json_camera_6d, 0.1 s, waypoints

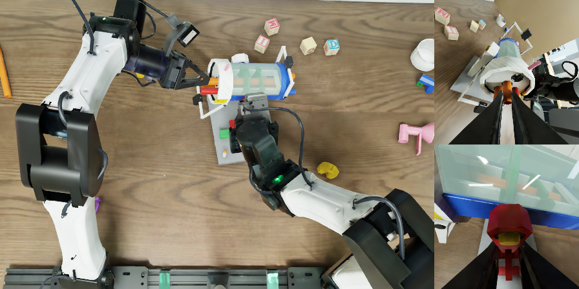R 65 -72 823, -14 -66 73, 99 -14 7, 27. L -30 -139 761, 88 21 42, 30 43 -85, 15. Camera 856, 4 -31 -95
{"right": {"position": [0.065, -0.072, 0.823], "rotation": [-0.060, -0.735, -0.676, 0.988, -0.140, 0.065], "gripper": 0.027}, "left": {"position": [-0.030, -0.139, 0.761], "rotation": [0.360, -0.878, -0.317, 0.305, 0.432, -0.849], "gripper": 0.015}}

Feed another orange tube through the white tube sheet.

{"right": {"position": [0.066, -0.072, 0.823], "rotation": [-0.057, -0.735, -0.675, 0.988, -0.138, 0.067], "gripper": 0.000}, "left": {"position": [-0.023, -0.140, 0.763], "rotation": [0.354, -0.881, -0.313, 0.295, 0.423, -0.857], "gripper": 0.000}}
